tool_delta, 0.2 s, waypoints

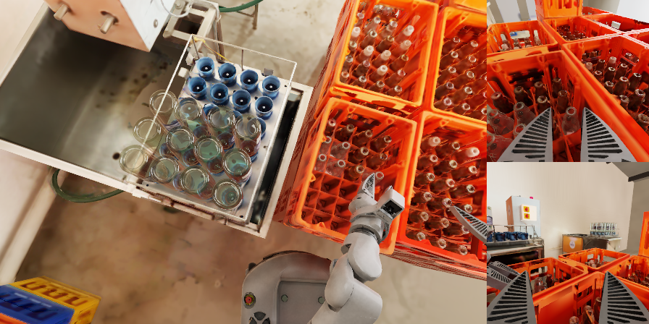R 579 693 83, -53 7 85, 85 0 53, 119. L 392 788 129, 51 61 61, 77 0 -64, 48. Base. Camera 1639, -1 97 24, 100 1 0

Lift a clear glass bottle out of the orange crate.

R500500500500500500500 L485503533500497500502 B500500500
